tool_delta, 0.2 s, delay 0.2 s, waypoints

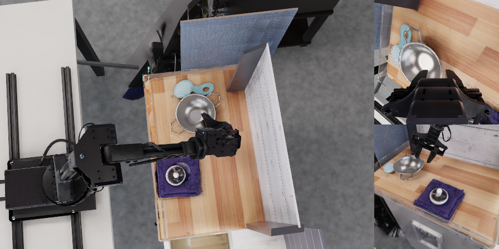R 52 988 190, -20 90 39, 43 44 -79, 32. Camera 1049, 0 98 20, 100 0 0

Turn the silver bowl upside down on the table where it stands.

R497505538499500502499
